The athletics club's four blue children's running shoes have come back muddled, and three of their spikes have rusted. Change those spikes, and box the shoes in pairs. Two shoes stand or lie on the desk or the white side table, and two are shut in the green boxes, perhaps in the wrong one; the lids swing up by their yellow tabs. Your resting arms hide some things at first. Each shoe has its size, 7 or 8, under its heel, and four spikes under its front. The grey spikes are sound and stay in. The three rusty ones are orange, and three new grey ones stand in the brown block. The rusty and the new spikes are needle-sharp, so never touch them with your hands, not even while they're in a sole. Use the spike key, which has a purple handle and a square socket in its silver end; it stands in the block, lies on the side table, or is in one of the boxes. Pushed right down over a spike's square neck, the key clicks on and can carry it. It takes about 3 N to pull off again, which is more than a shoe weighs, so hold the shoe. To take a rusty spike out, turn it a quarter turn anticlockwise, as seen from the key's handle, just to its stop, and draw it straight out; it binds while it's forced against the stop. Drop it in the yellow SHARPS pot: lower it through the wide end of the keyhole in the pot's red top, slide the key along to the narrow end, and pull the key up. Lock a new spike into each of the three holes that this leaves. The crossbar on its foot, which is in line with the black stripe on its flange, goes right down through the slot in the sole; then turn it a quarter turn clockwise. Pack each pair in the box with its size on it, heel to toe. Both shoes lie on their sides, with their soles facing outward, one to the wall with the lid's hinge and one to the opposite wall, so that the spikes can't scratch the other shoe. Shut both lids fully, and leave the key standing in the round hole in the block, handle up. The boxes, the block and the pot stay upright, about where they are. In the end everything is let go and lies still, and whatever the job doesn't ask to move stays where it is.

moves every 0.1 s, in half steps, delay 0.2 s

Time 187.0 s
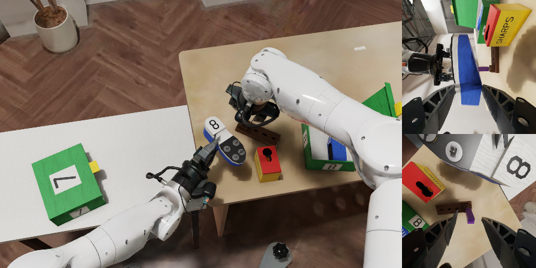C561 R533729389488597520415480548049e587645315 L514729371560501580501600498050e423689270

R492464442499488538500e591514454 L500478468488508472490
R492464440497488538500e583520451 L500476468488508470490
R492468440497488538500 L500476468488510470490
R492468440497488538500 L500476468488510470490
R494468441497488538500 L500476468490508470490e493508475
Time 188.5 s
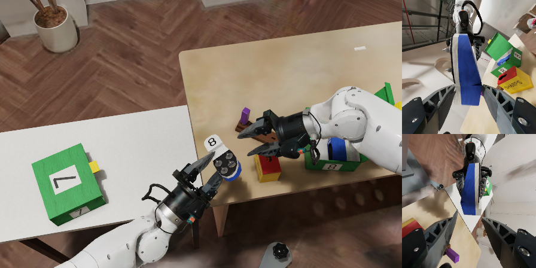C561 R528710356422562503442425531049e623650291 L514718352569482570552580470050e417690260

R498492484499496508500 L503492494499502494490
R498492486499496508500 L501492494499502494490
R500494488499498508500 L501492494499502494490
R499496494 L501492496
L502494498
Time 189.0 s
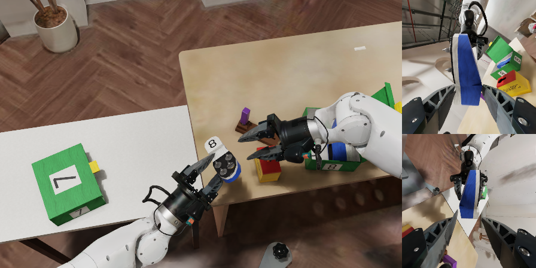C561 R527708353417556501447421531049e625651289 L514717351570480569554578468050e417690259

L502494500
L500494500
L500494500
L502494500
hold
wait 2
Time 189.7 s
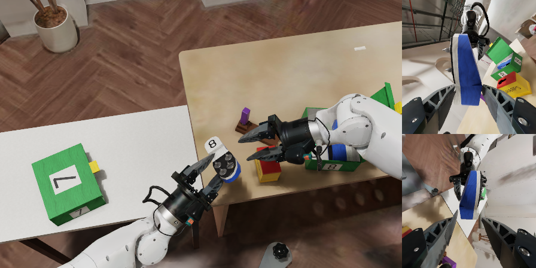C561 R527708352417555501447421531049e625651289 L514716351569480569555577468050e417690259

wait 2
R494506499500500498527
R486512498500500498527
R474518499498500500515
R470522498
R472524498
R480518497
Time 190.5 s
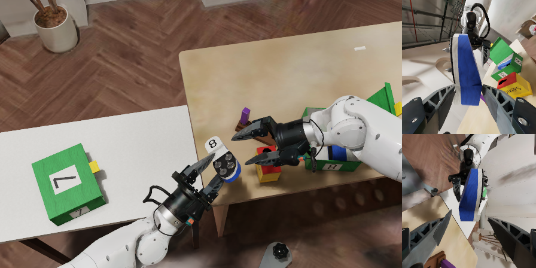C561 R523711352417556501447421531075e624652290 L514716351569479569555577468050e417690259

R484514498
R486512500
R486512500
R488512500
R488510500
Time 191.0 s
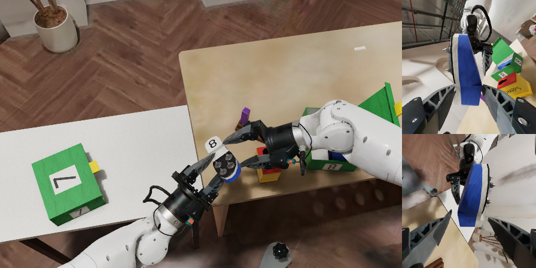C561 R519714352417556501447421531075e622653293 L514716351569479569555577468050e417690259

R488510500
R492508501
R496504501
R500502502
hold
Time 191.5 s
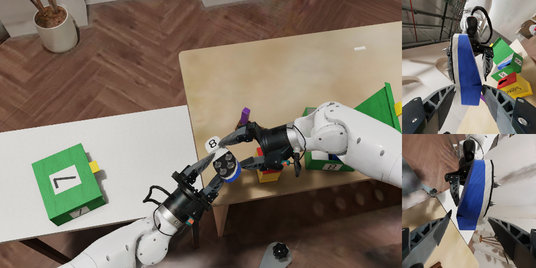C561 R517716352417556501447421531075e620654294 L514716351569479569555577468050e417690259

R500502502500500498460
R500502502500500498460
R500500500500500498460
R500502500498500500460
R500502500500500500460
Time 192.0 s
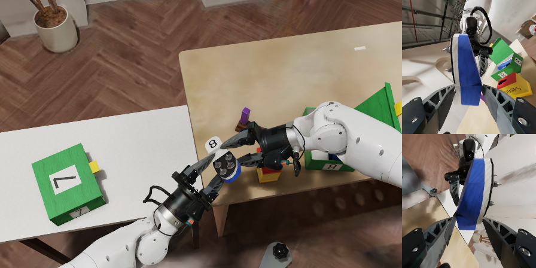C561 R517716352417556501447421531050e620654294 L514716351569479569555577468050e417690259

R500502500500500500460
hold
hold
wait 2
L500500500500500500522
L500500500500500500522
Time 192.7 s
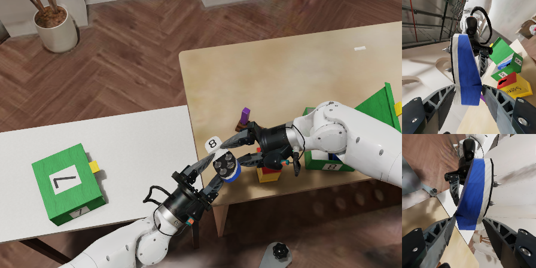C561 R517716352417556500447421531050e620654294 L514716351569479569555577468050e417690259

L500500500500500500518
R500494502
R500494502
R498494502
R498496502
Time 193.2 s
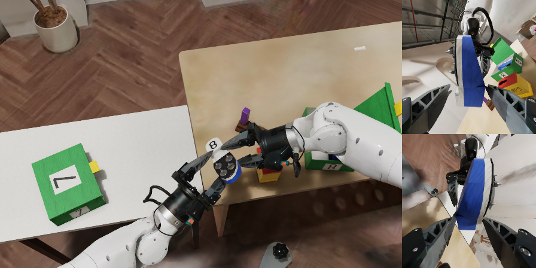C561 R517717352418557500446422531050e620654294 L514716351569479569555577468071e417690259

hold
hold
L493504493
L486506486
L471512472
L461516459
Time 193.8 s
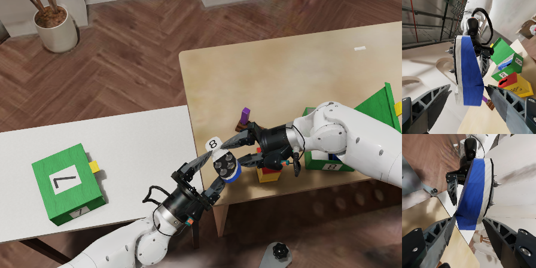C561 R517716352417557500446422531050e620654294 L513716350569479569555577468071e416689257

R513502506503500494490 L456518454
R528506514506500489490 L456518454
R549512525509500481490 L463516463
R563516531511500477490 L472514470
R566516533513500478490 L486508482
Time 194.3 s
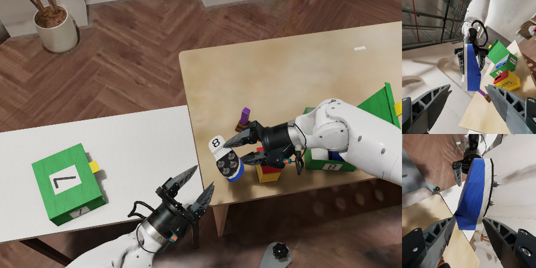C561 R522717354422562502441425528050e621653294 L503719340569479569555577468071e411686252

R566518533513498478490 L495504491
R566518533513498476490
R566516533511500475490
R566516533511500477490
R566516533513500478490
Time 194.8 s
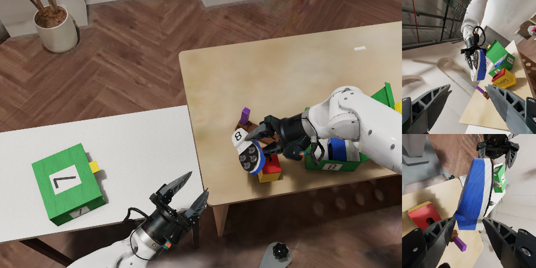C561 R538721363437577509425436519050e622650293 L501720338569479569555577468071e410684250

R566518533513500478490
R566516531511500477490e505506495
R568516531511500475490e503508494
R564516533513500478490
R565518531511500477490
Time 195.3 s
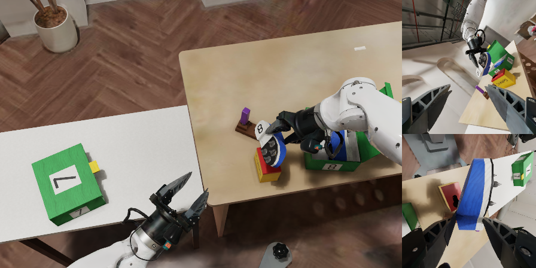C561 R554725371454587518413451511050e622650292 L501720338569479569555577468071e409684249

R567518529511502477490
R568518531511500475490
R566516531511500475490
R565516531513500478490
R563516531513500478490
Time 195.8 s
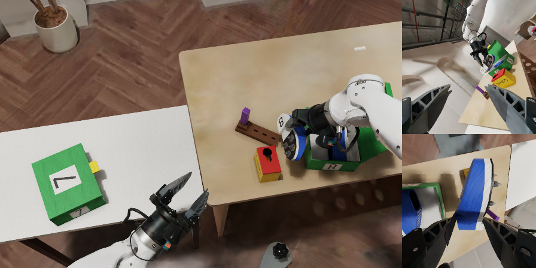C561 R571729379473592527405470506050e623650292 L501720338569479569555577468071e409684249

R566518531511500477490
R565518529511500477490
R538512517506500487490
R531512512506500489490
R536512517508500487490
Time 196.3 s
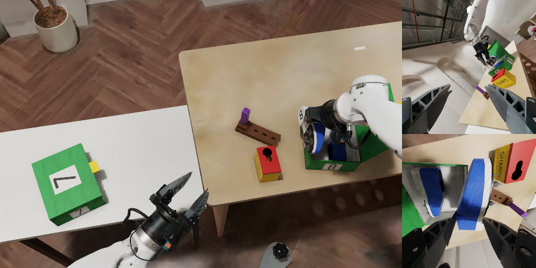C561 R585732386488592536401486503050e622651292 L501720338569479569555577468071e409684249

R536512515506500487490
R531510512504500488490
R515506506503500494490
R513506506503500494490
R517506506503500494490
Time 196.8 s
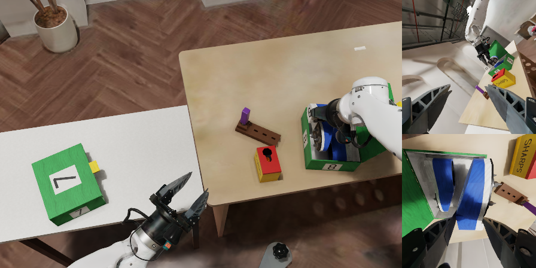C561 R591734390496591540400495502050e622651293 L501720338569479569555577468071e409684249

R519506507503502494490
R519506507503502494490
R517506506503500492490
R517506506503500492490
R511504506
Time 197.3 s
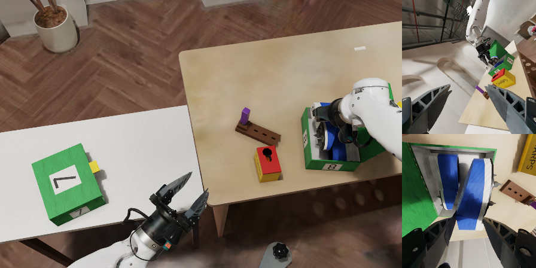C561 R595735391500590543400499502050e622651293 L501720338569479569555577468071e409684249

R508504503
R504504501
R504502501
R504502501e500490502
R504502501
hold
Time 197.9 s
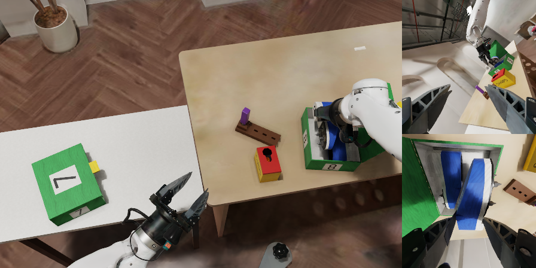C561 R596735392502590543400501502050e622651293 L501720338569479569555577468071e409684249

hold
hold
hold
hold
hold
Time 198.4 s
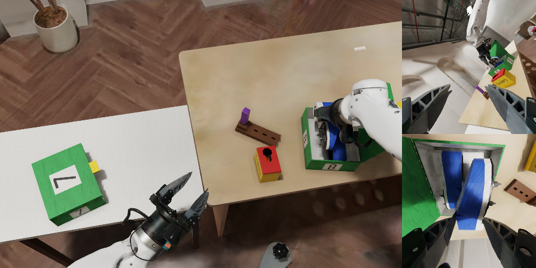C561 R597735392502590543400501502050e622650293 L501720338569479569555577468071e409684249

hold
hold
R498502500501504506490
R496504499502506512490
R500526498501506510490
R502542498499504506490
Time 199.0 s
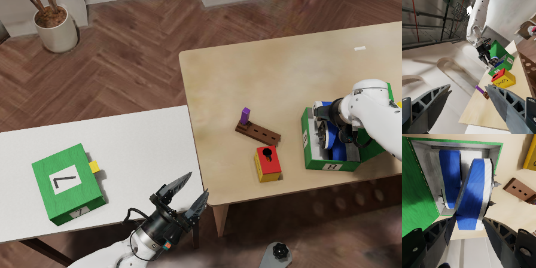C561 R595735392499590544400497504050e621651293 L501720338569479569555577468071e409684249

R501534496
R503530496
R504528501
R503530496
R502524498
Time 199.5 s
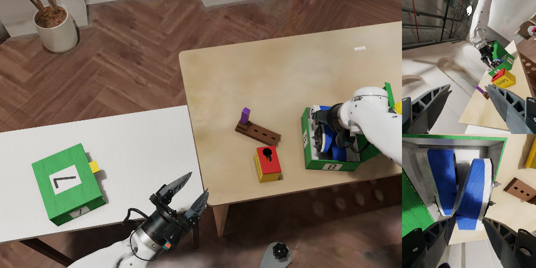C561 R595743392497590544400494506050e621653294 L501720338569479569555577468071e409684249

R502518498
R504514499
R502516498
R502518498
R502518498
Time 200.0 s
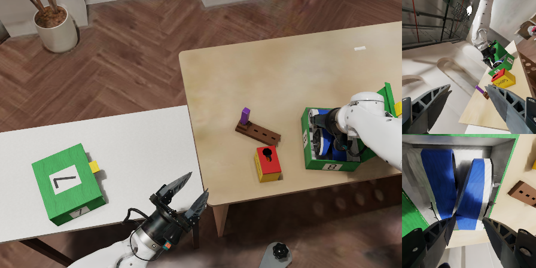C561 R596747392497590544400494506050e620654295 L501720338569479569555577468071e409684249

R504514499
R502508498
hold
hold
hold
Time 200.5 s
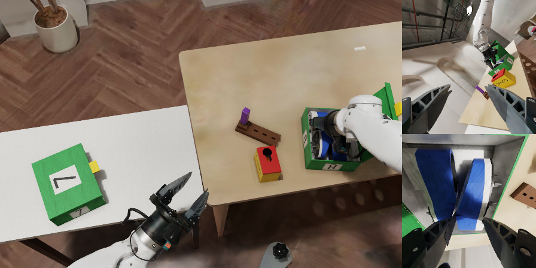C561 R596750392497590544400494506050e619655295 L501720338569479569555577468071e409684249

R502502498500500500514
R502500500500500500508
R502500500500500500506
hold
hold
hold
